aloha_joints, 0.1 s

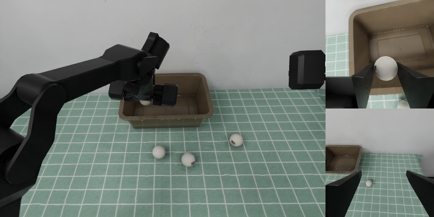R joints 1 70 75 -45 -1 1, 353 -286 306, 76 3 -65, 3 -100 -2, 86. L joints -30 127 108 -46 -16 -18, 483 78 121, 50 3 -87, -12 -99 -10, 37. Camera 25 15 559, 69 2 -73, -1 -100 -3
[-0.518, 2.208, 1.883, -0.796, -0.276, -0.309, 0.43, 0.024, 1.227, 1.303, -0.781, -0.013, 0.012, 1.00]

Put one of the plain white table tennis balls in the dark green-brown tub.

[-0.537, 2.437, 2.093, -0.786, -0.305, -0.330, 0.37, 0.024, 1.227, 1.303, -0.781, -0.013, 0.012, 1.00]
